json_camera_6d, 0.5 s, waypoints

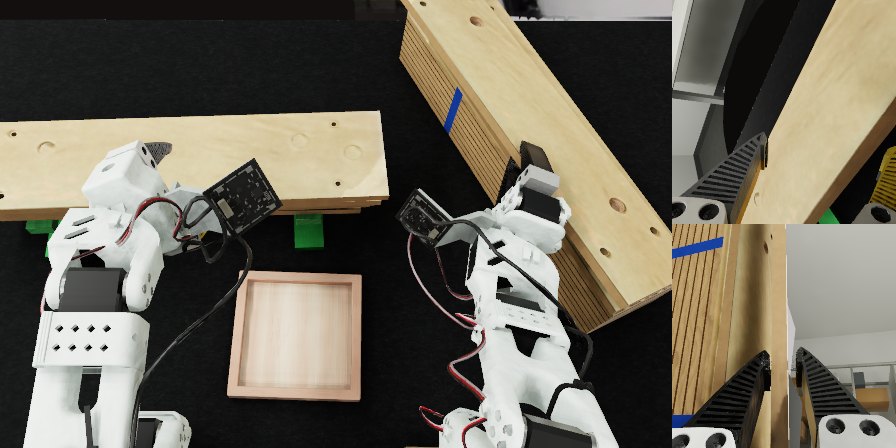R 166 -61 507, 23 -79 57, 26 -52 -81, 8. L -132 -39 472, -2 -56 83, 37 77 53, 57. Camera 573, 3 -43 -90
{"right": {"position": [0.166, -0.061, 0.507], "rotation": [-0.936, -0.340, -0.088, 0.264, -0.518, -0.814], "gripper": 0.008}, "left": {"position": [-0.132, -0.039, 0.472], "rotation": [0.929, -0.318, -0.191, 0.370, 0.766, 0.526], "gripper": 0.057}}

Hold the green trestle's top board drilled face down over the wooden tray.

{"right": {"position": [0.166, -0.061, 0.506], "rotation": [-0.936, -0.340, -0.088, 0.263, -0.515, -0.815], "gripper": 0.000}, "left": {"position": [-0.132, -0.036, 0.476], "rotation": [0.929, -0.323, -0.183, 0.371, 0.778, 0.507], "gripper": 0.058}}
